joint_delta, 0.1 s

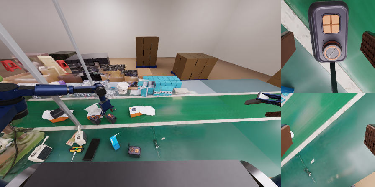R joints 99 -44 -150 -58 -146 -84, 248 -512 493, 57 -3 -82, -53 -78 -34, 75. L joints 10 49 -82 -94 68 -108, 511 310 115, 0 0 -100, 82 -58 0, 69. Torso joints 119. Base. Camera 19 1 760, 79 -1 -62, -1 -100 0

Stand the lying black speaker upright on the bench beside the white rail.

L511512510505494477501 B500500500
